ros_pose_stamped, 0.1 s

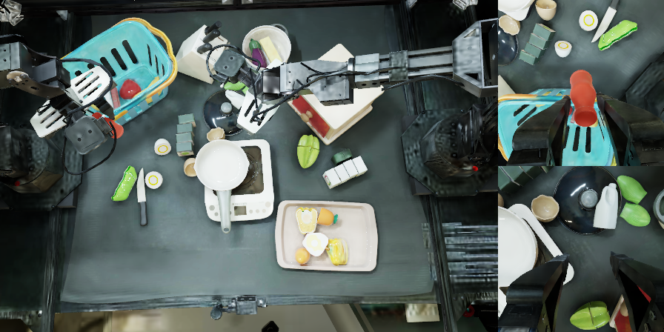R 87 -24 123, 20 30 -93, 85 -53 1, 42. L 32 259 210, -5 -21 -98, -58 80 -14, 27. Camera -257 -11 935, 26 0 -97, -3 -100 0
right_pose: {position: {x: 0.0872, y: -0.0241, z: 0.1232}, orientation: {x: -0.860, y: -0.477, z: -0.161, w: 0.084}}
right_gripper: {position: 0.0422}
left_pose: {position: {x: 0.0322, y: 0.2592, z: 0.2099}, orientation: {x: 0.300, y: -0.948, z: 0.093, w: 0.055}}
left_gripper: {position: 0.0266}

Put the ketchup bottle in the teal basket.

right_pose: {position: {x: 0.1007, y: -0.0124, z: 0.1025}, orientation: {x: -0.866, y: -0.465, z: -0.176, w: -0.043}}
right_gripper: {position: 0.0459}
left_pose: {position: {x: 0.1032, y: 0.2675, z: 0.2183}, orientation: {x: 0.278, y: -0.960, z: 0.031, w: 0.026}}
left_gripper: {position: 0.0000}
